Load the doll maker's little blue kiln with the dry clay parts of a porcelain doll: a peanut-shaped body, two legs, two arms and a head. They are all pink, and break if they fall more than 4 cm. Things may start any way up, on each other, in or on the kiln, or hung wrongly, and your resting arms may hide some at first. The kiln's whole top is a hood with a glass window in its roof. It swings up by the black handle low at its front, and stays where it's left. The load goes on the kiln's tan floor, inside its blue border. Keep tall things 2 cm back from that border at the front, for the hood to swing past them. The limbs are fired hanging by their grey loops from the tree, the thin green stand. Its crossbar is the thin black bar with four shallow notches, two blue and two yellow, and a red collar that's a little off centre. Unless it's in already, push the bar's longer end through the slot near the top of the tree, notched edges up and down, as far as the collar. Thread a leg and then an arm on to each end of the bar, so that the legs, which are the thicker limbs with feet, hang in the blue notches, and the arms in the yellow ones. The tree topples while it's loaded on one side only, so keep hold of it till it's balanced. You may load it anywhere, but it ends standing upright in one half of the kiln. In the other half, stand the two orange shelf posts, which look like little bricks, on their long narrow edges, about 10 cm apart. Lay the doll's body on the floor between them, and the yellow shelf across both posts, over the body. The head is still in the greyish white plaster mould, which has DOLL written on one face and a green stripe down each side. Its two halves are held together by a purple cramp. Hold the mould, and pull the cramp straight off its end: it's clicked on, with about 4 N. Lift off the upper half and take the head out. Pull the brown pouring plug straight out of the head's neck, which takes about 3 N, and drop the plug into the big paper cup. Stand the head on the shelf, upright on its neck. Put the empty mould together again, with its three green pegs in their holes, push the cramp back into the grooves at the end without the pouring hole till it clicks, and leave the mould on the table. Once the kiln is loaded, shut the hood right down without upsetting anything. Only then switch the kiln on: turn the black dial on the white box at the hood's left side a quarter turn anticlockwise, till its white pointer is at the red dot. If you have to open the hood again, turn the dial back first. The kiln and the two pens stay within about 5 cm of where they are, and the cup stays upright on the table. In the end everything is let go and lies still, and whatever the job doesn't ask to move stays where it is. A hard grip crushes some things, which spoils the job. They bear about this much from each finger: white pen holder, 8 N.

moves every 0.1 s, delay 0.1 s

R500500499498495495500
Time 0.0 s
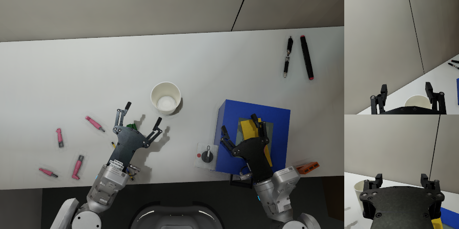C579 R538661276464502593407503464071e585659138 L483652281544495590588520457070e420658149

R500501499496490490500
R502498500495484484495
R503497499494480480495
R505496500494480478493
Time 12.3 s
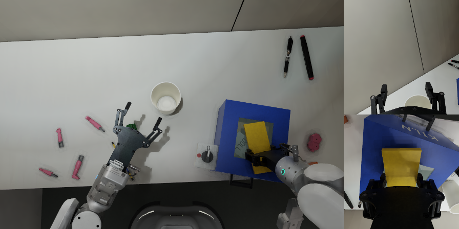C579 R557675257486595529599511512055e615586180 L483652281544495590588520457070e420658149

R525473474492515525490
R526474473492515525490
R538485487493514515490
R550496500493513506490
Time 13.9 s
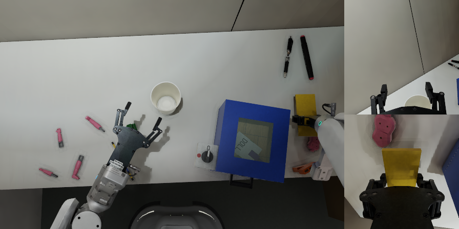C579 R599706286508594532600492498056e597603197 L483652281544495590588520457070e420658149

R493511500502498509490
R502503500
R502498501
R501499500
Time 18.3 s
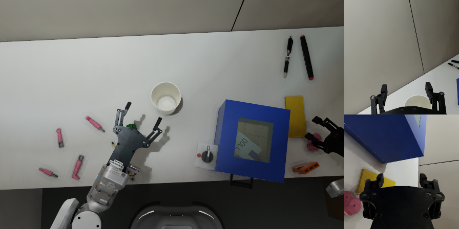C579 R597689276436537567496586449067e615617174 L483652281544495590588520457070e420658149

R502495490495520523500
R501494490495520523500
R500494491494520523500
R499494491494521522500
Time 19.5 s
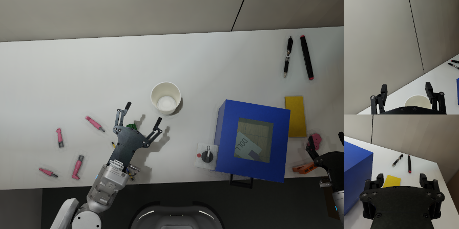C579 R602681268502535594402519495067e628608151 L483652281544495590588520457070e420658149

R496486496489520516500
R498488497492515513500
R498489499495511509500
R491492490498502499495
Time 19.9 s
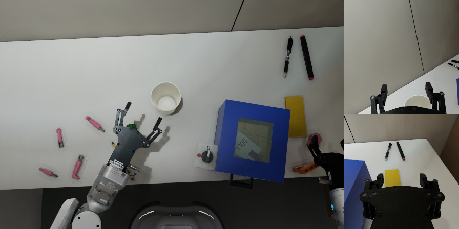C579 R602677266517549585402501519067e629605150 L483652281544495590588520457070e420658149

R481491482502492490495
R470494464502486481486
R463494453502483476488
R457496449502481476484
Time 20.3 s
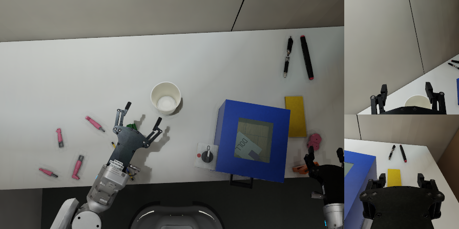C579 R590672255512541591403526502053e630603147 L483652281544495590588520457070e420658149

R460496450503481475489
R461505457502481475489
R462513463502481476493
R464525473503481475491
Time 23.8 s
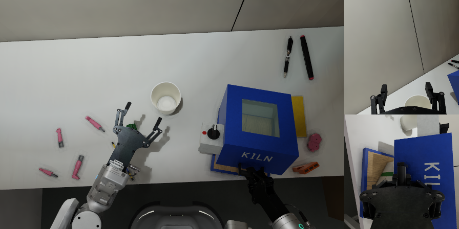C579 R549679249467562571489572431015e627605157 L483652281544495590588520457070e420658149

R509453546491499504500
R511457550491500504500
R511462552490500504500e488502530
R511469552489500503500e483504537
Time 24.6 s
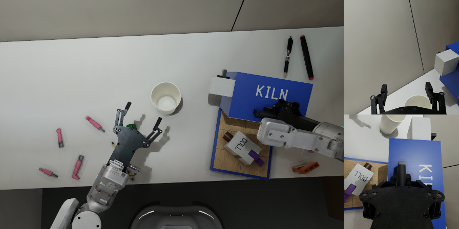C579 R556658286457580542484540410015e614603182 L483652281544495590588520457070e420658149

R507495533493501502500
R504497518497500501516
R502498507500500500516
R501499501501500499511
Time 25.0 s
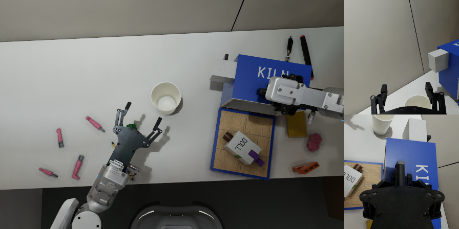C579 R557657294455581538483534407028e605601191 L483652281544495590588520457070e420658149

hold
hold
R502499501
hold
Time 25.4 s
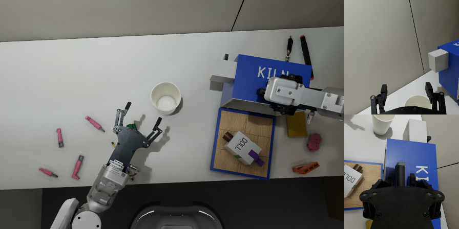C579 R557656294456581538484534407030e605601191 L483652281544495590588520457070e420658150

hold
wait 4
R503493497 L491500510
R507487494 L481500519
R509483492 L469498531
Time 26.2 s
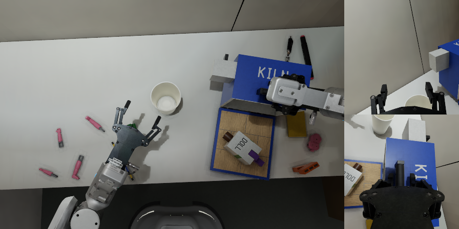C579 R559654293456581538484535408030e607600190 L480653285545496589588519457070e419657152

R508483493 L464499536
R501480485498505505500 L468498531
R494477476496511510500 L476498523
R491499463493517511509 L489498512
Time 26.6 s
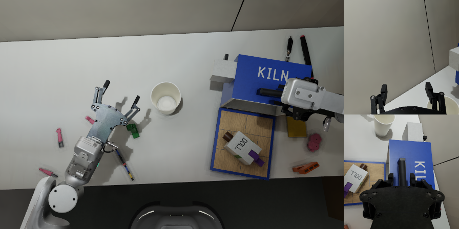C579 R559646287454580539474530408030e613600184 L469653296545496589588520457070e417654159

R489524453489521512509 L495499505
R490550455487517508526 L500499500
R492562463488513503522
R492568470489510501525
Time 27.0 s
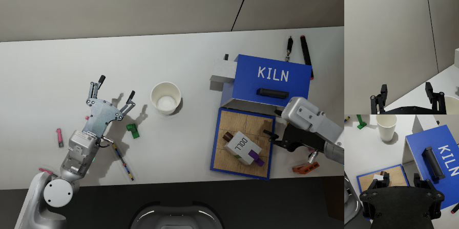C579 R556662271456581540447513416056e619606174 L467652297544495590588520457070e417654161

R493568474490508500514
R494565478491507500508
R493562480491506500500
R496548485493504500500
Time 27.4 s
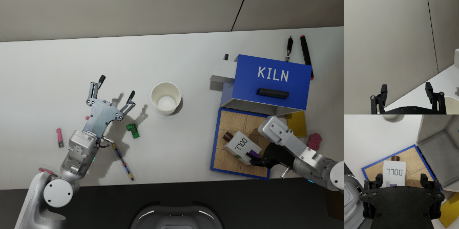C579 R555687263461585535437504422070e618613172 L467652297544495590588520457070e417654161

R496534489495503500500
R497516495
R497506497
R498501500
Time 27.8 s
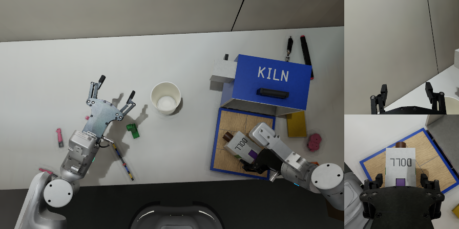C579 R555696260463587532436501424070e616617172 L467652297544495590588520457070e417654161

R498501500
hold
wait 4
R497505502
R494511504
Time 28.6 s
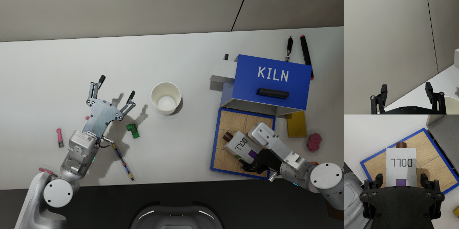C579 R554697261462587532435500424070e615618173 L467652297544495590588520457070e417654160

R491518506
R490522507
R492518506
R495512504
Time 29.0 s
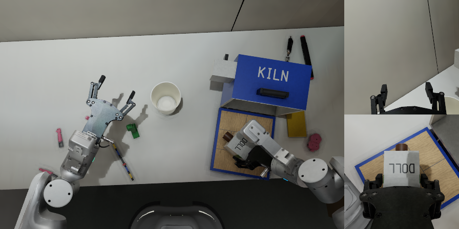C579 R550704263462587532435500424070e612621175 L467652297544495590588520457070e417654160

R498506502501499500475
R499502501501499500475
R500501500500499500484
R500501500500500500488
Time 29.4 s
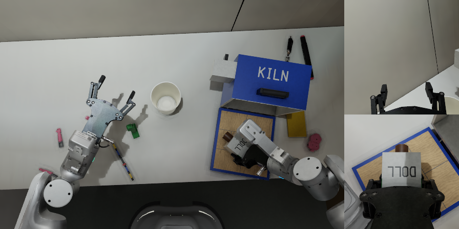C579 R550705264462587532436500423058e611622176 L467652297544495590588520457070e417654160

R500501500500500500488
R500501500500500500488
R494489499500497500490
R487478499500495500490
R461483500501487500490
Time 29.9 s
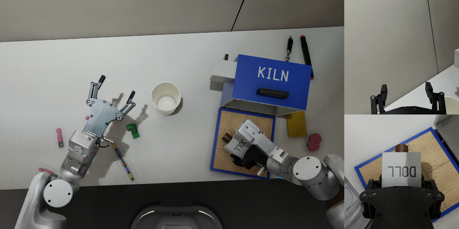C579 R545702263460587529440500420058e608622180 L467652297544495590588520457070e417654160

R442495501501481500490
R429501498500478501490
R432501500501479501490
R433501501501479501490
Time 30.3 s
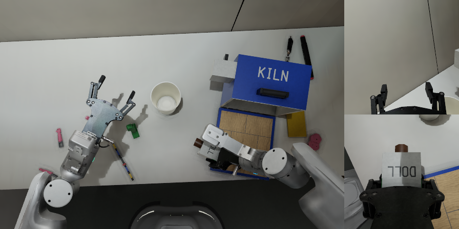C579 R522702261454587517463499407058e598622189 L467652297544495590588520457070e417654160

R432502500501478500490
R438501501501480500490
R443501501501482500490e448502519
R460501502501487500490e459502512
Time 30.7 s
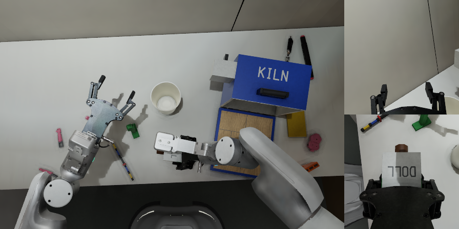C579 R497705260451587503492500400058e580622199 L467652297544495590588520457070e417654160

R470499500500492501490
R487499502501496500490
R495498502
R500498502
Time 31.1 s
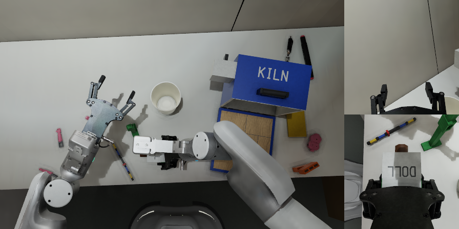C579 R490705260450587500500500400058e570622201 L467652297544495590588520457070e417654160

R500497501
R500497501
hold
hold
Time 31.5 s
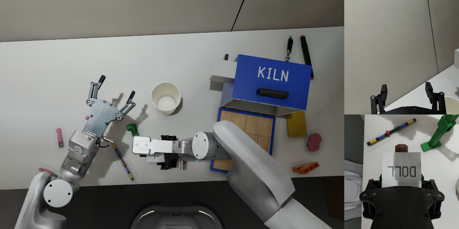C579 R489704260450587500500500400058e570622201 L467652297544495590588520457070e417654160

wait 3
R500503501
R500506501
R500510500
R498512498500500501490
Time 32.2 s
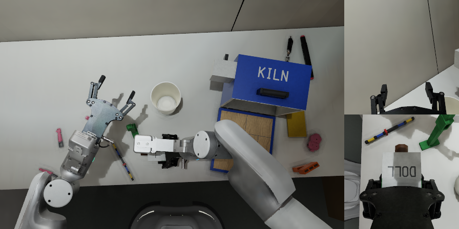C579 R490706261450587500500500400058e570623201 L467652297544495590588520457070e417654160

R499511499
R499509499
R499505499499500500514
R499503499500499500512
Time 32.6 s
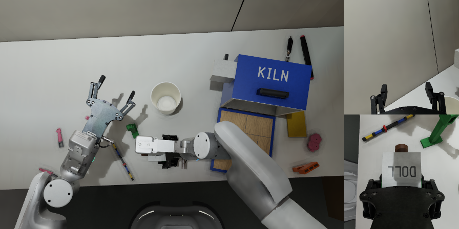C579 R490709261449586501500500400059e568624201 L467652297544495590588520457070e417654160

R499502499500500500509
R500502499
R500502499
R500502498
R500501499
R499501499
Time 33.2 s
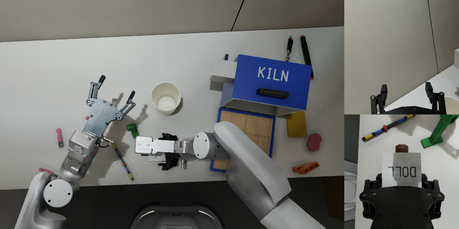C579 R490709261449586501500501400068e569624201 L467652297544495590588520457070e417654160

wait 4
R507488500
R514476500
R530461500501504502500
R540454498502507503500
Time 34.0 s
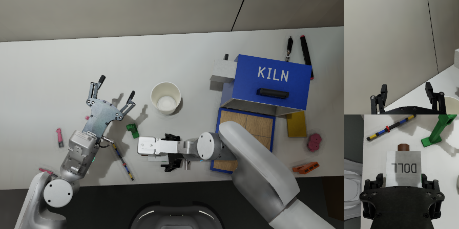C579 R495701259449586501498500400068e579621198 L467652297544495590588520457070e417654160

R552457495503512504500
R557461492503516505500
R565477488503518505500
R568490487504519505500
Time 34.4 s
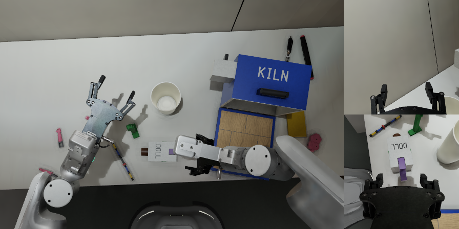C579 R517686258445582517476504403068e603617186 L467652297544495590588520457070e417654160

R571500484503519505500
R571501485502519505500
R571502485502520505500e534490441
R571502485503520505500e528484443
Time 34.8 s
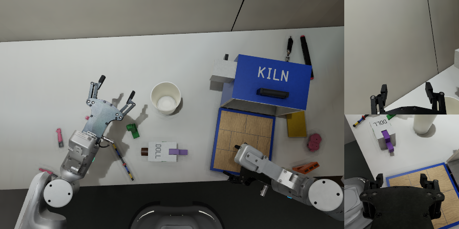C579 R546685253446576536449505414068e621613164 L467652297544495590588520457070e417654160

R571503483503520505500
R572503483502519504500
R571508484502519504500
R571513485503519504500
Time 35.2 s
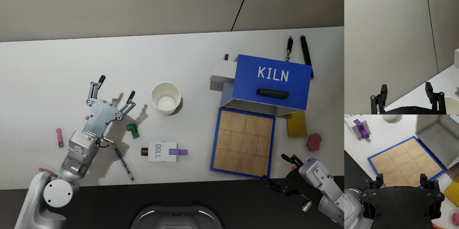C579 R573685248452569555427503432068e629604147 L467652297544495590588520457070e417654160

R566524484501518504500
R561531485501516503500
R544528488501512502500
R533523490500509501500
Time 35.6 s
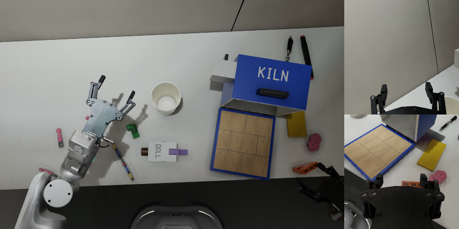C579 R597694244462564567413500451068e631599141 L467652297544495590588520457070e417654160

R516511495500504501500
R505505498
hold
hold
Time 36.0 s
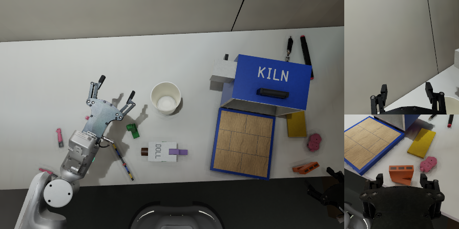C579 R601697243465564568411500454068e631600141 L467652297544495590588520457070e417654160

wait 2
R497504505
R495508510
R492512515
R491514520
